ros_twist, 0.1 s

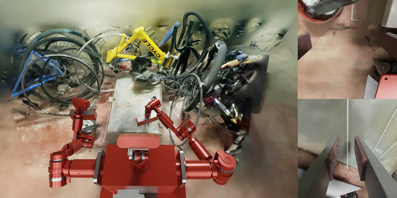R 429 -15 38, 7 5 -100, 36 -93 -2, 19. L 391 414 137, -1 0 -100, 4 -100 0, 94. Camera -190 -42 1325, 56 1 -83, 1 -100 0

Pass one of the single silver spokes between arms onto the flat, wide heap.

right_twist: {linear: {x: 0.006, y: 0.003, z: -0.006}, angular: {x: 0.00, y: 0.00, z: 0.00}}
right_gripper: {position: 0.020}
left_twist: {linear: {x: 0.000, y: 0.000, z: 0.000}, angular: {x: 0.00, y: 0.00, z: 0.00}}
left_gripper: {position: 0.094}
